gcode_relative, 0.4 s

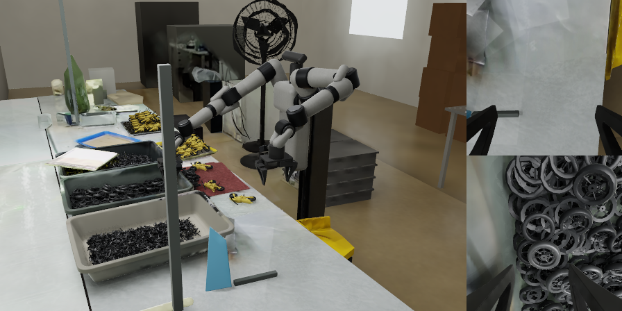R 598 -23 86, 9 2 -100, 99 12 9, 49. L 308 487 243, -1 -2 -100, -100 1 1, 89. Camera 900 1706 829, -31 -89 -34, -94 33 0

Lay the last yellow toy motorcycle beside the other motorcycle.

T1 G91 G1 X-24.4 Y-23.3 Z43.1 A-0.2 B1.3 C6.0 S56.2
